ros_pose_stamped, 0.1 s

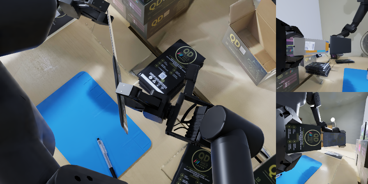R 238 -15 180, -46 89 -4, 12 2 -99, 94. L 347 169 191, 44 -90 4, 11 1 -99, 64. Camera 76 -283 1001, 23 27 -93, 77 -64 0
right_pose: {position: {x: 0.2384, y: -0.0153, z: 0.1802}, orientation: {x: -0.690, y: -0.212, z: 0.125, w: 0.681}}
right_gripper: {position: 0.0938}
left_pose: {position: {x: 0.3475, y: 0.1686, z: 0.1913}, orientation: {x: -0.122, y: 0.683, z: -0.691, w: 0.201}}
left_gripper: {position: 0.0637}

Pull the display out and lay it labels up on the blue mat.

right_pose: {position: {x: 0.2369, y: -0.0165, z: 0.1791}, orientation: {x: -0.690, y: -0.211, z: 0.126, w: 0.681}}
right_gripper: {position: 0.0796}
left_pose: {position: {x: 0.3471, y: 0.1701, z: 0.1909}, orientation: {x: -0.122, y: 0.684, z: -0.691, w: 0.200}}
left_gripper: {position: 0.0483}
